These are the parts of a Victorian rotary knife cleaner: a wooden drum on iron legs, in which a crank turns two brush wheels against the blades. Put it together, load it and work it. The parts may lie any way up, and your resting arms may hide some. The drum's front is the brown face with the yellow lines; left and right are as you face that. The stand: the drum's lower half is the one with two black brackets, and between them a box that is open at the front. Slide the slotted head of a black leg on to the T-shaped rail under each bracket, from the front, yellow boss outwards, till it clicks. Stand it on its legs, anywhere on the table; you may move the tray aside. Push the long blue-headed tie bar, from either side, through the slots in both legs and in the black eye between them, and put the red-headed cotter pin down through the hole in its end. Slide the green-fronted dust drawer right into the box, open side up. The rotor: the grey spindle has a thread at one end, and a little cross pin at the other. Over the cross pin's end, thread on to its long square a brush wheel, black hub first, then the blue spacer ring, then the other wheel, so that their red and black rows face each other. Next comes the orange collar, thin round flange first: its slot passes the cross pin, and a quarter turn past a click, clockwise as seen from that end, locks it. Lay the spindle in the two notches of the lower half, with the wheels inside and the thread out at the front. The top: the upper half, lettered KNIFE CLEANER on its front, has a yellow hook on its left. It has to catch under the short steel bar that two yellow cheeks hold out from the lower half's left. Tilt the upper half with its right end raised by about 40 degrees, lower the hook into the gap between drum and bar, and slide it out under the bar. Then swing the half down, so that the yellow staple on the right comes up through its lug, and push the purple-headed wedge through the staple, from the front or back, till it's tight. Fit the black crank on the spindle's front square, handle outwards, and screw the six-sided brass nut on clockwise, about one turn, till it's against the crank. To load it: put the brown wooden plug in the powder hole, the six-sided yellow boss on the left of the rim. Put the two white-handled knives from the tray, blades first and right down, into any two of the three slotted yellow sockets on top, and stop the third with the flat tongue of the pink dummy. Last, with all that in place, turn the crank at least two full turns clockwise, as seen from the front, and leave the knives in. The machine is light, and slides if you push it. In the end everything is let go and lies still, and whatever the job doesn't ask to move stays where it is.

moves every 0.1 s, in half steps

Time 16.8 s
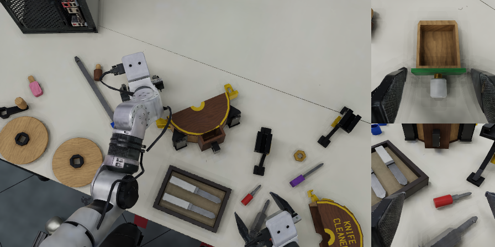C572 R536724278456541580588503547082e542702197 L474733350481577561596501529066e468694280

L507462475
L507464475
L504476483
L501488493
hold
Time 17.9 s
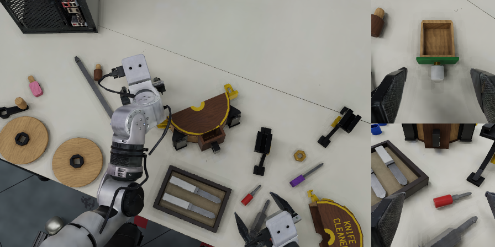C572 R536724278456541580588503547082e542702197 L475728347481576562596500529066e470696278

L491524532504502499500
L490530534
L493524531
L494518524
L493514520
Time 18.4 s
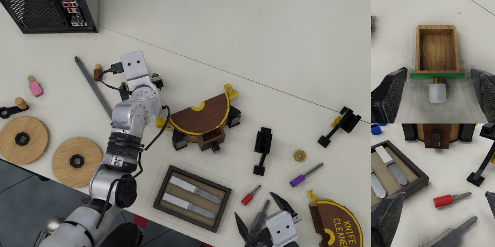C572 R536724278456541580588503547082e542702197 L474733352482576562596499528066e467694281

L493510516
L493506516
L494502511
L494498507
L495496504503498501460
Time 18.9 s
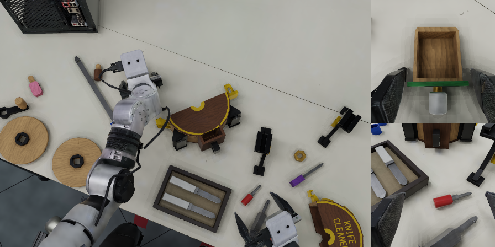C572 R536724278456541580588503547082e542702197 L473735354482576563596499528059e466692283

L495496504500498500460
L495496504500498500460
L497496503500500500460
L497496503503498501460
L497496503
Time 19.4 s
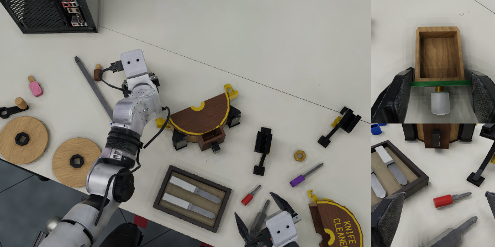C572 R536724278456541580588503547082e542702197 L473735354482576563596499529052e466691283

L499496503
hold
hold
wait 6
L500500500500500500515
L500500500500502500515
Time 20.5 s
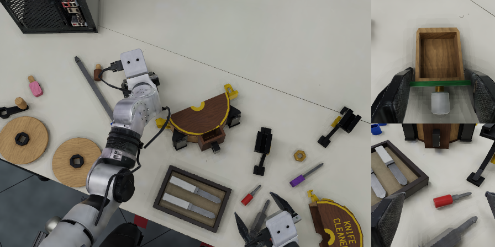C572 R536724278456541580588503547082e542702197 L473735354482575563596499529058e466692283

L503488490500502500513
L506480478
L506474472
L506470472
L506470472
